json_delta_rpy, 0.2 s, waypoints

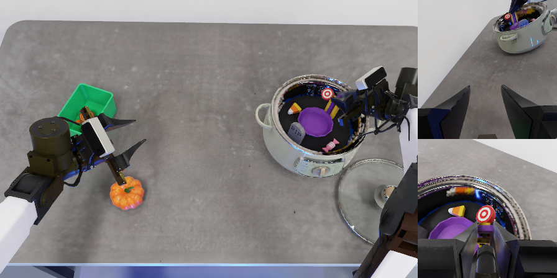R 493 -346 147, 61 52 -60, 62 -78 -5, 19. L 350 124 226, 61 -71 -36, -78 -45 -44, 42. Camera -39 -15 904, 48 -2 -88, -1 -100 1

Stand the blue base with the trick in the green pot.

{"right": {"position": {"x": -0.2, "y": 0.2, "z": -4.9}, "rotation": {"roll": -0.9, "pitch": 0.5, "yaw": -0.1}, "grip": 0.00}, "left": {"position": {"x": 0.1, "y": 0.0, "z": 0.1}, "rotation": {"roll": 0.2, "pitch": -0.5, "yaw": 0.1}, "grip": 0.49}}
